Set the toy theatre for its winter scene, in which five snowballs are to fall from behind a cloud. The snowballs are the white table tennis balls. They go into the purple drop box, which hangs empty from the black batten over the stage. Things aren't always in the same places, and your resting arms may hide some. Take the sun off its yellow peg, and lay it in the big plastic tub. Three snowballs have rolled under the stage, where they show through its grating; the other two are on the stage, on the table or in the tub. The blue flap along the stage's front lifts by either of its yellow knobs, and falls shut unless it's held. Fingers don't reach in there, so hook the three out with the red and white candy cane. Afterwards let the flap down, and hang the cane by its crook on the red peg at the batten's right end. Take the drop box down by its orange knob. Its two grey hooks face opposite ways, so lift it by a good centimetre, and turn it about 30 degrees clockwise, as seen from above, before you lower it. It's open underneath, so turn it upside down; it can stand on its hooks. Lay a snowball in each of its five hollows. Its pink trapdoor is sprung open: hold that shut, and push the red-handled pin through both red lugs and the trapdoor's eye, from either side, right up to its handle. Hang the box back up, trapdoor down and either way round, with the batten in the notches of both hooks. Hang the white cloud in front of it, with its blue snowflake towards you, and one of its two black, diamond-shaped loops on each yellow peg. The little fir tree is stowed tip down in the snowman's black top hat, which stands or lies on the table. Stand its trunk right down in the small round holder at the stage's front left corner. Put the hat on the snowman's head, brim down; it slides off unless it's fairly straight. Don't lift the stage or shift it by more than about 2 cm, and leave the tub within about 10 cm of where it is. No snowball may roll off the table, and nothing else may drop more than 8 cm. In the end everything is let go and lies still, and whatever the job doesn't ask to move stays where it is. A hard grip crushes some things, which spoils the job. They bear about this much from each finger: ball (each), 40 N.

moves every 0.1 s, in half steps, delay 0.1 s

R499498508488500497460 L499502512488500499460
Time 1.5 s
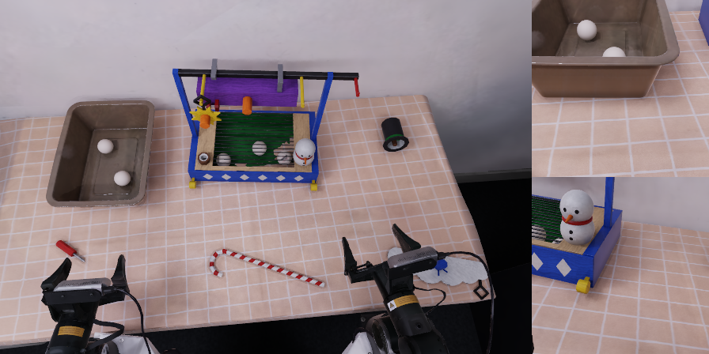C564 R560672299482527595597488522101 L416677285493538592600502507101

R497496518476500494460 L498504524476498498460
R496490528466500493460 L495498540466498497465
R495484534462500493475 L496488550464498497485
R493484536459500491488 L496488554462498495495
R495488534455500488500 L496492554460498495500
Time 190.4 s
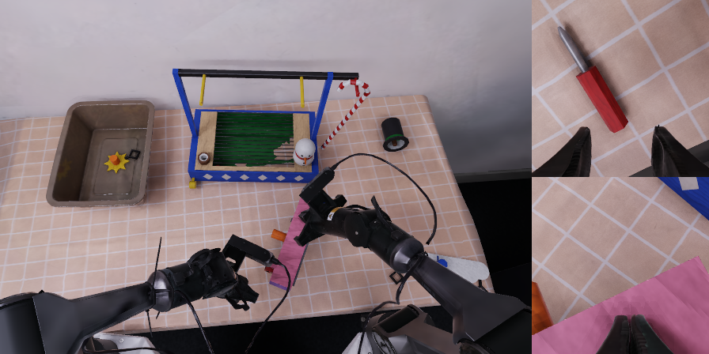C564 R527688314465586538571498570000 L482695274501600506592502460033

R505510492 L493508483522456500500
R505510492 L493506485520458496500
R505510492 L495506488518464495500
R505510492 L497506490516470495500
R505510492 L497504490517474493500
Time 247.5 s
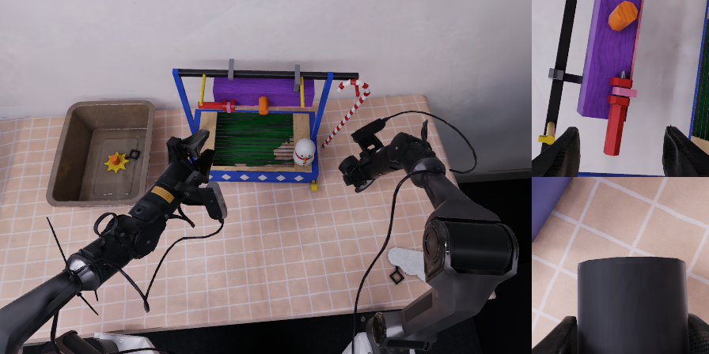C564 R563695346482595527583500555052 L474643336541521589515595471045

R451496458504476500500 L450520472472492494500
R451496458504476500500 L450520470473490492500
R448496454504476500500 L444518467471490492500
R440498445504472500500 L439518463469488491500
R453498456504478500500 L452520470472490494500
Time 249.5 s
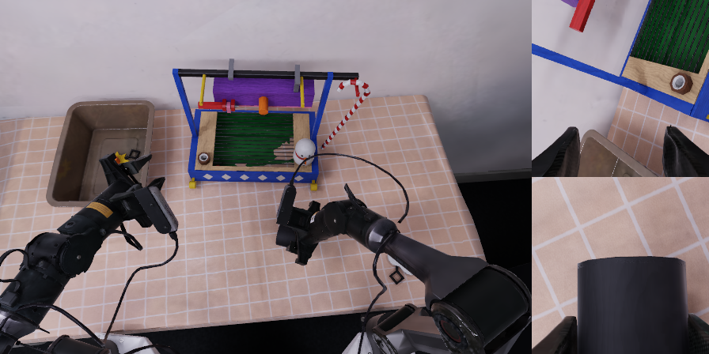C564 R521698304468594510527499596052 L449645322529549582536574444045

R487526489500496500500
R491522491
R494516496
R496514498
R498516500
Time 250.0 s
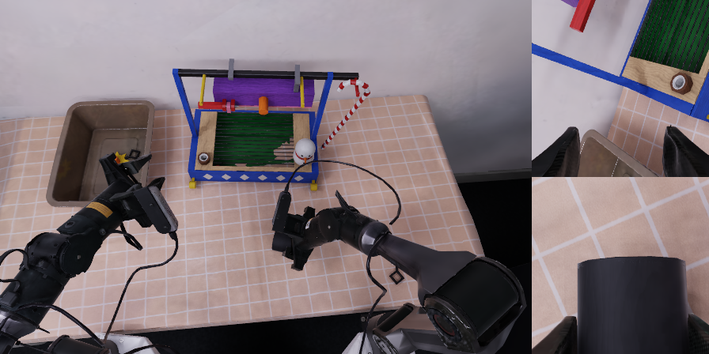C564 R519702302468594509525499597052 L449644322529549582536574444045

R500520498
R500522498
R500516500
R500508500
R500504500
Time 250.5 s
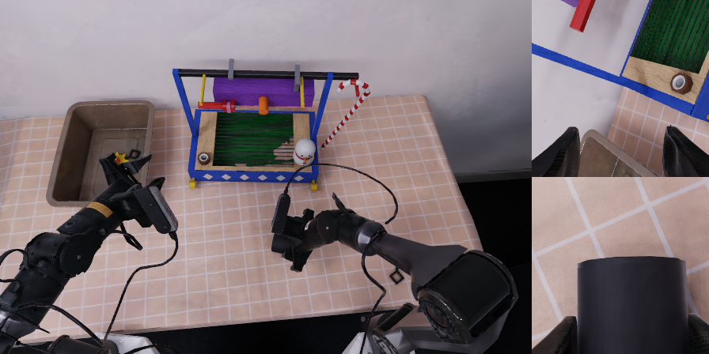C564 R519705302468594509525499597052 L449644322529549582536574444045

R500504498500500500523
R500504498500500500523
R500504498500500500513
hold
hold
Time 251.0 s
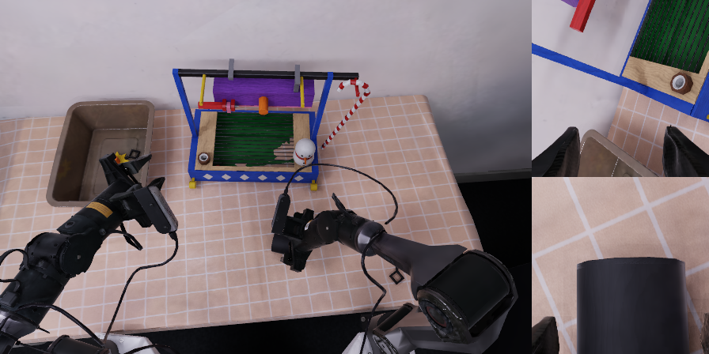C564 R519705302467594510525499597073 L449644322529549582536574444045

hold
hold
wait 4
R510472499 L510508497493498491529
R520444498 L518514495485494481529
R518448497 L514514497487494483515
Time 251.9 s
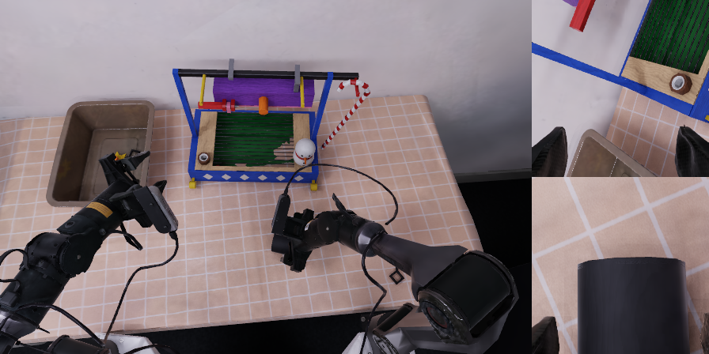C564 R519705302467594510525498597073 L449645322529549582537574443059

R524440506502508502500 L518518495483494481500
R529430516504516502500 L522522496480494480500
R528426522506518504500 L525522494480494478500
R534426531506526504500 L529526494474490474500
R537428535507532507500 L533528493470488470500
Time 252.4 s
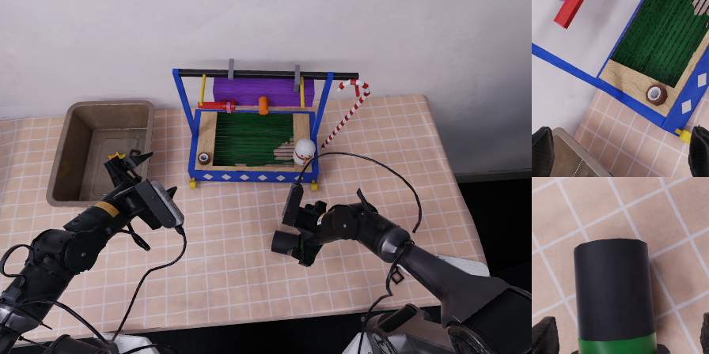C564 R523692304466593514532497595073 L452647321532553578551560438074

R546426530509540509500 L535532491467486465500
R554426522511542509500 L535534491467484467500
R564430505509540509500 L535532491467484467500
R571434492507538507500 L533528491468484469500
R559450487506528504500 L525522494476488478500
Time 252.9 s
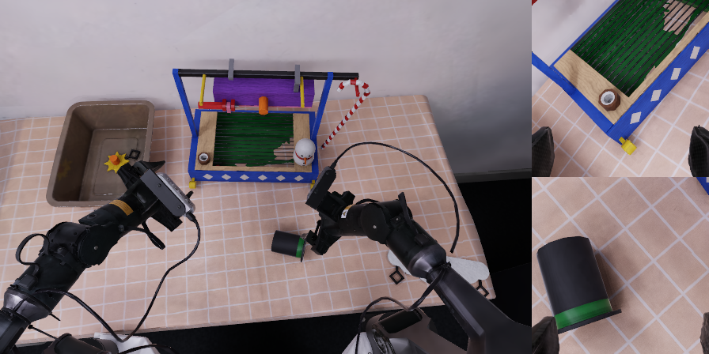C564 R533678308465589529555494583073 L458653320537561570569533435074

R560456479504528504500 L525522494476488480500
R564456473504528504500 L527524492474488480500
R562460473504528504500 L525524492476488480500
R540474479502518502500 L527526490472486480500
R519488485500508502500 L531528490468484477500
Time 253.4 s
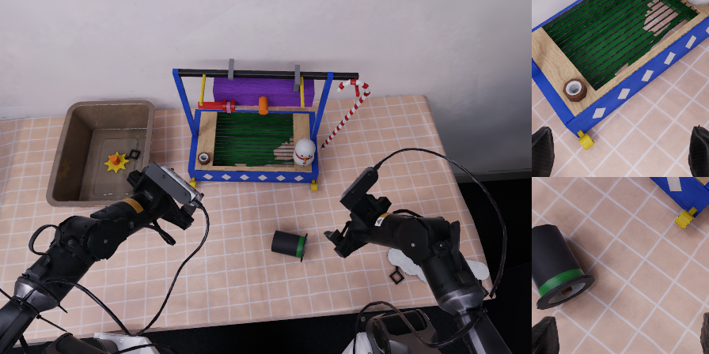C564 R545669304469586540570493571073 L463657318540566563578512439074

R507496491 L535530489464480475500
R504496494 L535532489462480473500
R502496494 L535532489462478475500
R502496494 L535532489462478475500
R502496496 L535530487462476477500
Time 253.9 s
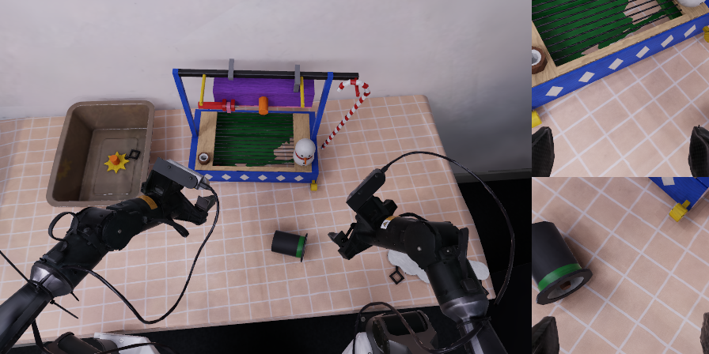C564 R546668303469586540572493569073 L468661317543572554585487449074

L535532487460476479500
L535532487459476481500
L535532487461476481500
L535532487461474481500
L535530485461474483500
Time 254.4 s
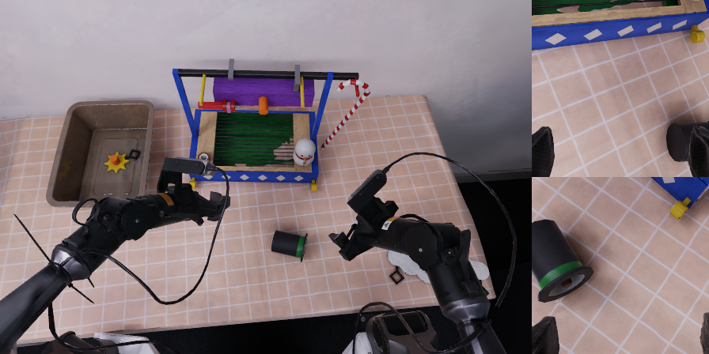C564 R546668303469586540572494569073 L475667314547578541588461475074

L535530485459474485500
L535530485459474485500
L533532485459472487500
L533532485461472487500
L533532485461472489500
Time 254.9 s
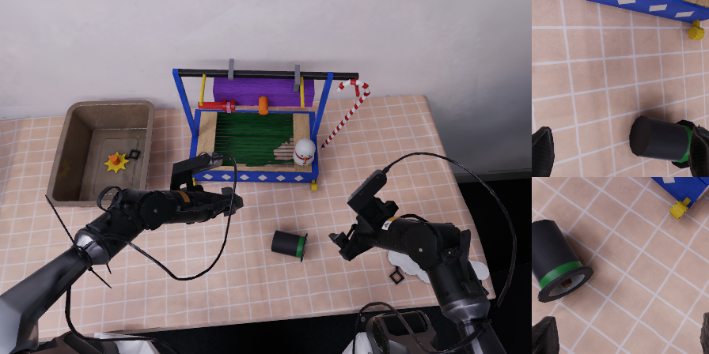C564 R546668303469586540572494569073 L482672312549582530585448505074

L533532485461472489500
L533530483461472491500
L533530483461472491500
L533530483460472493500
L533532483458470493500
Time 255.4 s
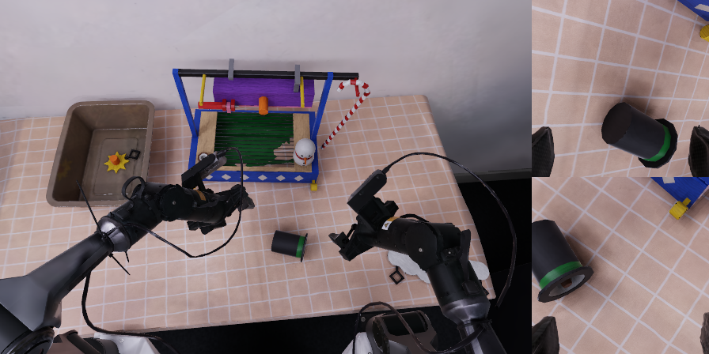C564 R546668303469586540572494569073 L488677310550584520578446533074

L533532483458470495500
L534532481458470497500
L534530481460470497500
L532530480460470499500
L532530480460470499500
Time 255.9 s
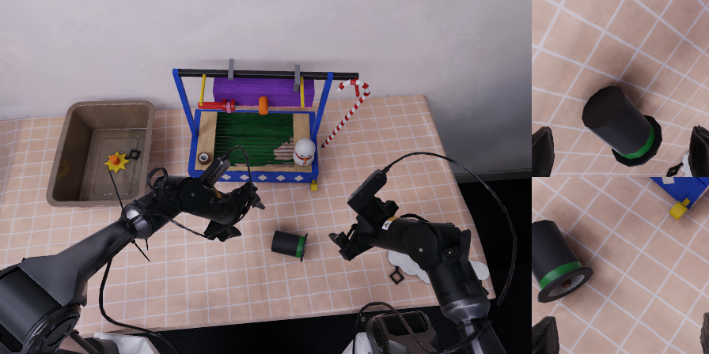C564 R546668303469586540572494569073 L496682308551586507563457565074

L532532480460470501500
L534532479460470501500
L534532479460470501500
L522522482472480502500
L520520482474482502500
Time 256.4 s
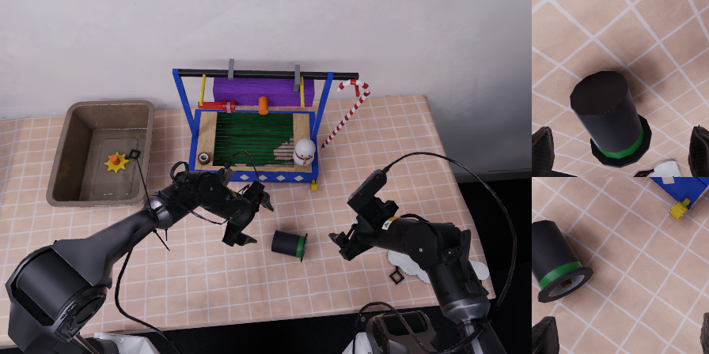C564 R546668303469586540572494569073 L502687306551586497545476586074

L519520483476482504500
L519522483476482504500
L513518483482488503500
L511516485484490503500
L513516485482490503500
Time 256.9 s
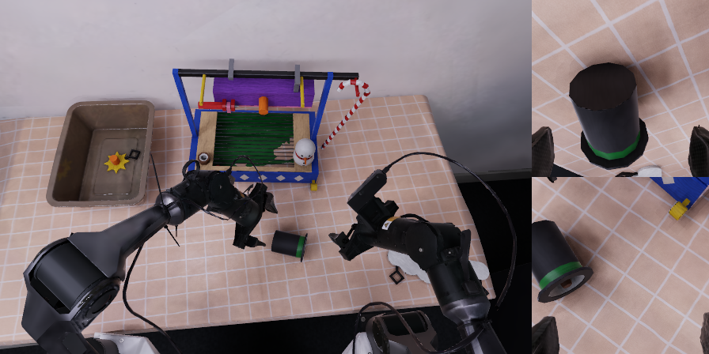C564 R546668303469586540572494569073 L506689305551586492534488593074

L515516485480488504500
L515518483480488504500
L511516483482490503500
L507512485488496503500
L503510486492498503500
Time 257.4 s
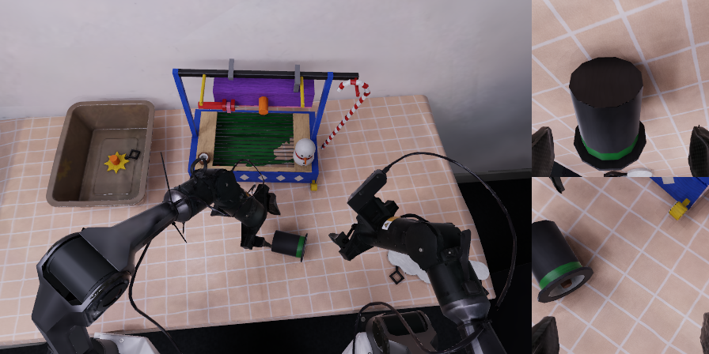C564 R546668303469586540572494569073 L508691305551585489526497596074

L501508488
L501508488
L501508488
L499508490
L498506494
